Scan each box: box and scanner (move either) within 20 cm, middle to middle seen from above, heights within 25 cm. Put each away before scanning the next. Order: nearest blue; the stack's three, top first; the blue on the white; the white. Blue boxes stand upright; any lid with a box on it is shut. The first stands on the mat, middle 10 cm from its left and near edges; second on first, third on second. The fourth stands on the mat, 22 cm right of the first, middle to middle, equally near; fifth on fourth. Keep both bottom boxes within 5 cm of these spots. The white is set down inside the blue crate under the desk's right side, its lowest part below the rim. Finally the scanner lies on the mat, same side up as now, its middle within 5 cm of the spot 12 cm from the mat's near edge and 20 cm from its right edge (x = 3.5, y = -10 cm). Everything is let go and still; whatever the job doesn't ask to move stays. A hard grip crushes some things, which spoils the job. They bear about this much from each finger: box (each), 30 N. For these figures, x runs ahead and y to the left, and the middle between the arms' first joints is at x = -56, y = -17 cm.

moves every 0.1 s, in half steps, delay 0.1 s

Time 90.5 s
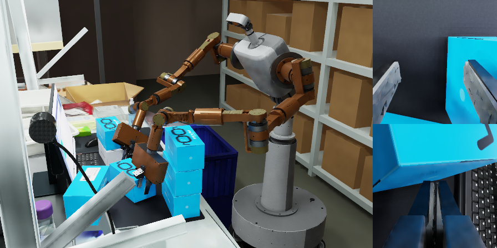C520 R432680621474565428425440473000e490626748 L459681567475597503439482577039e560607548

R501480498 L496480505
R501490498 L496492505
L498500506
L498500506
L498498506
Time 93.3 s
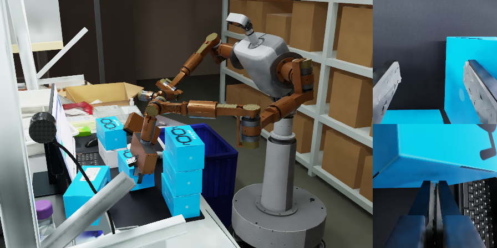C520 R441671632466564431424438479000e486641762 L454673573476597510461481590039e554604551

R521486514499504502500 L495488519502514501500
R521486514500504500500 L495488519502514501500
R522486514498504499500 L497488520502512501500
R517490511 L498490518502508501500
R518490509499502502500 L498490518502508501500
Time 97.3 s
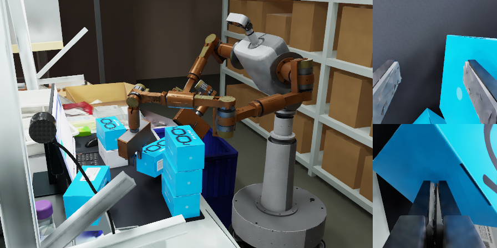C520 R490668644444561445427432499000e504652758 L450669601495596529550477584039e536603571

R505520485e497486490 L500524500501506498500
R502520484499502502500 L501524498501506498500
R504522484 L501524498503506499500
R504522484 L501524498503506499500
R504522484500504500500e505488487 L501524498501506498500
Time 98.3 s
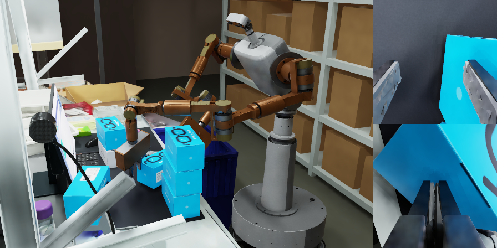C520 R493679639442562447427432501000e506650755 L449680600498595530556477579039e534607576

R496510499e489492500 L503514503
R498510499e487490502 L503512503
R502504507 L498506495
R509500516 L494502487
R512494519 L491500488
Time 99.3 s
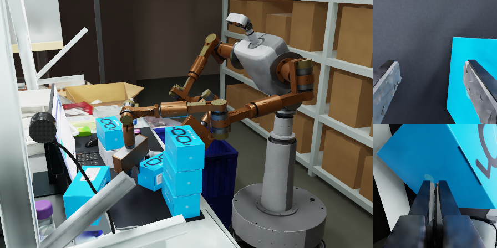C520 R494678644441561447427432502000e502650757 L447682597500595531556474579039e531608581

R490484511 L502490494
R490486509 L502490494
R490488509 L500492494
R493490508 L499494496
R493490508 L501494496
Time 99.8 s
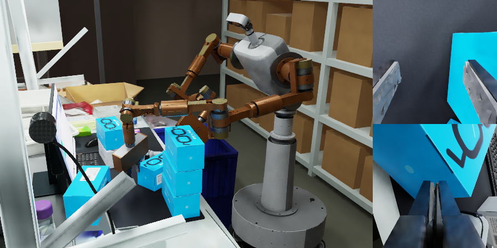C520 R492674646441561447427431503000e498648758 L448680596500595531557474578039e531607580

R494490506e482486502 L501494496
R494492506e480486501 L499494496
R494490506 L499494496
R496492505 L501496496
R496494505 L501498498
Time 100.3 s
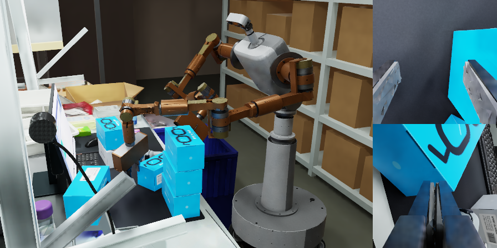C520 R490671648441560447427431503000e495646759 L448679595500595531556474579039e531607580

R497496503 L501496498
R497496503 L501496498
R497496503
R497496503 L501498498
R499488502e488484498 L500488500
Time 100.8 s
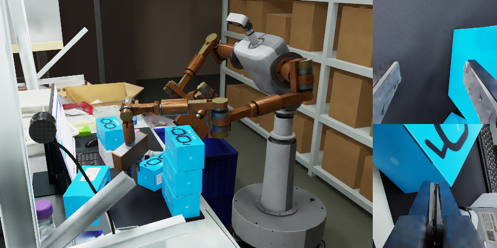C520 R489671649441561447427431503000e494646760 L448678594500595531556474578039e531606580

R500480500e487480493 L500480500
R499484497 L500486500
R500496500 L500496500
hold
hold
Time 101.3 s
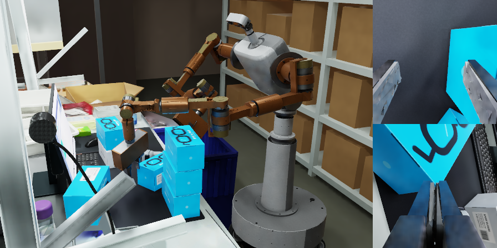C520 R489667649441560447427431503000e492643759 L448676594500595531557475578039e531605579

R492502504501502498500e496502505
R472510518502506488500e486504516
R445520535504510476500e474510531
R419524554504516465500e464514547
R405520570503520456500e456514558
R393508580500520453500e450514569
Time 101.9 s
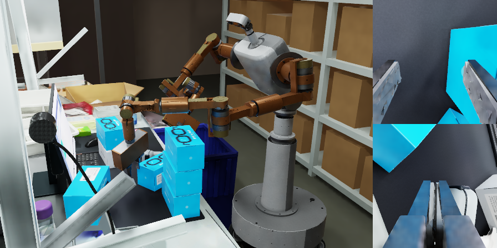C520 R476671658450573453415448508000e486645767 L448676594500595531557474578039e531605579

R383492590493520453500e448512581
R378472597487520453500e445508589
R376450602481518457500e445504593
R379428607475516463500e448500596
R386414610472514471500e455496594
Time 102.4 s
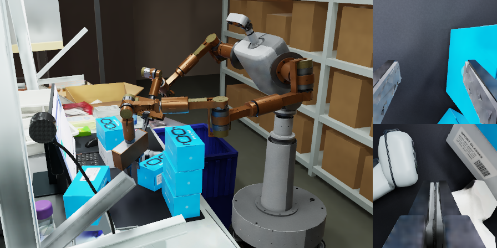C520 R446664682477584450404489526000e473647788 L448676594500595531557474578039e531605579

R396404607471510479500e460490588
R413404600473508486500e465488579
R432414588477506492500e474486565
R453434566484504496500e481488548
R473460539490502499500e490492528
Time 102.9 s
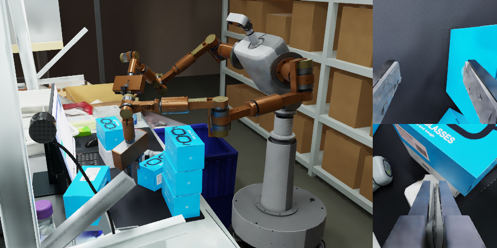C520 R422640707484573433407511534000e464645808 L448676594500595531557474578039e531605579

R490484516e496498511
hold
hold
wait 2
L479488522499508508500e496492505
L432456584494528530500e484474520
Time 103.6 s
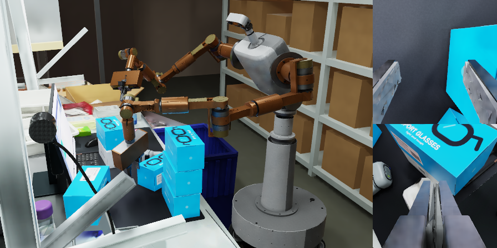C520 R420636711484570431407513534000e463644811 L447675595499595531558475578039e531604580

L392418659490550552500e476456536
L390394707491562561500e470446547
L418398700493558555500e475446546
L456430639495538537500e485462531
L486470557497516514500e493484513
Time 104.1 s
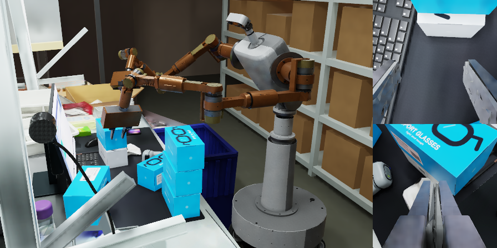C520 R420636711484570431407513534000e463644811 L425654638471590532588512545039e526594588

L497494508
hold
hold
hold
R493508495 L499504504
R486518493 L498508506
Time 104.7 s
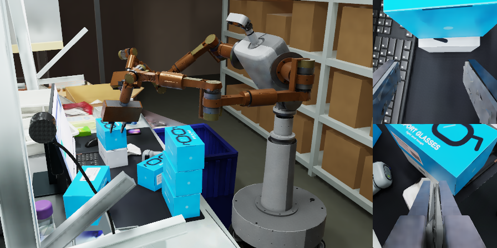C520 R420636711484570431407513534000e463644811 L424651641469589532590516541039e525592590

R482520491 L499510504
R481520493 L500512506
R481520493 L498512506
R480520491 L498510506
R480520491 L498510506
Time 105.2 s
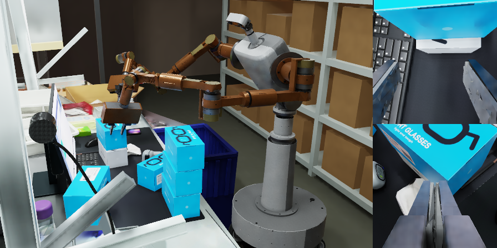C520 R416641709485571431407513533000e463645810 L424654643469590532590516541039e525593591

R482518491 L500510506
R487512495 L499508504
R487512495 L499508504
R484518492 L498510506
R482520491 L498510506
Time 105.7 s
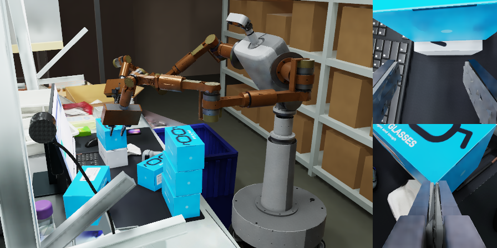C520 R412646707485571431407513533000e464645809 L423656644469590532590516541039e524594592

R481520493 L500510506
R481520493 L500512506
R480520491 L498512506
R480520491 L498510506
R482518491 L498510506
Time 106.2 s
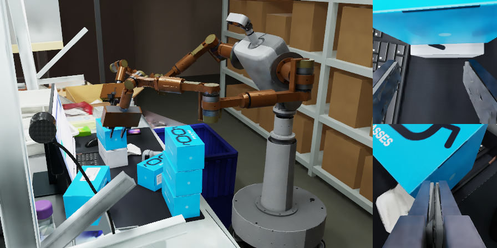C520 R406652705485571431407513533000e464646807 L423659645469590532590516541039e524596593

R487512495 L499508504
R487512495 L498508506
R483518494 L498510506
R482520491 L500510506
R482518491 L500510506
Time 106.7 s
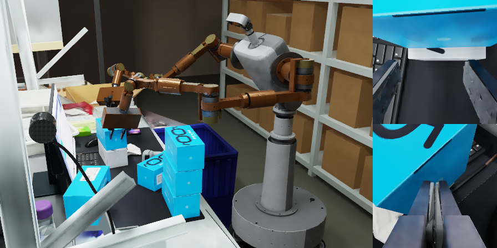C520 R402656703485571431407513533000e464645806 L422661646469590532590516541039e523597595

R487510493 L499506504
R494512492 L498504506
R497514486 L497502509
R497516484 L496500511
R499508491 L498500506
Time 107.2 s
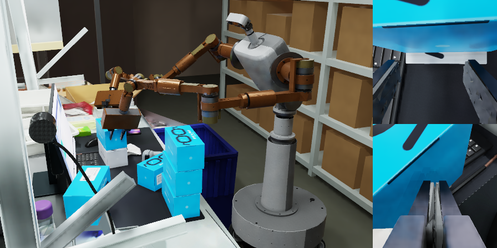C520 R400660701485571431407513533000e465645803 L422662648469590532590516541039e523597596

R503502492 L498500506
R503500491 L495500509
R503500491 L496500511
R505500491 L497500509
R505500493 L497500509
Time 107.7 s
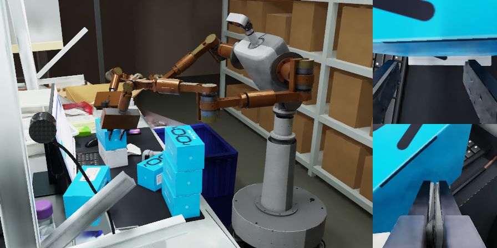C520 R399660699484571432407512534000e465645802 L420663648469590531589516541039e522597599

R505500491 L497500509
R505496493 L497496508
R503492497 L498492506
R503486497 L500486506
R503480497 L500480506
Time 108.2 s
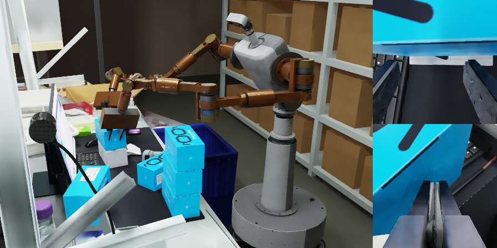C520 R399660699484572432407512535000e465644801 L420663648470591529589516542039e522597600

R503476497 L500476506
R503472497 L498470506
R503480497 L498480506
R501492496 L500492506
L500498506
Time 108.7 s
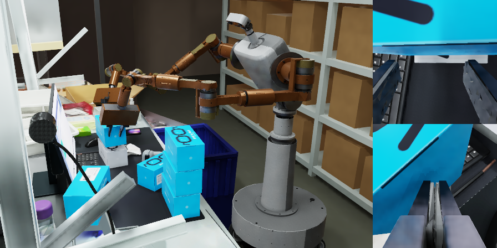C520 R399656699484572432407512535000e463642801 L420658648470591529590516542039e522595600

L498496506
R503498497 L498496506
R503498497 L500498506
L500498506
L500498506
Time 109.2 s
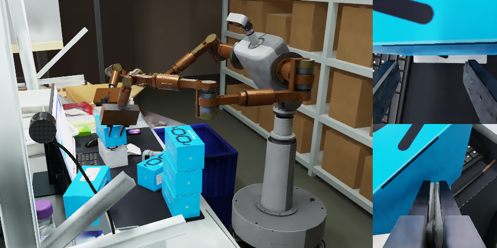C520 R399656699484572432407512535000e463642800 L421658648470591529589516542039e522595600

L498498506
L498498506
L498498506
L500498506
L500498506
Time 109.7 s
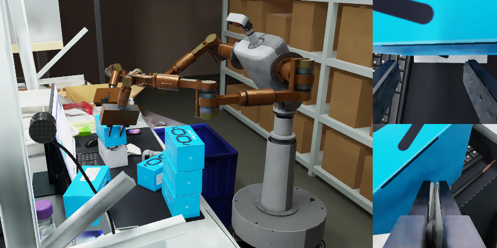C520 R399656699484572432407512535000e463642800 L420658648470591529589516542039e522595600

L498498506
L498498506
L500496506
L500496506
L498498506
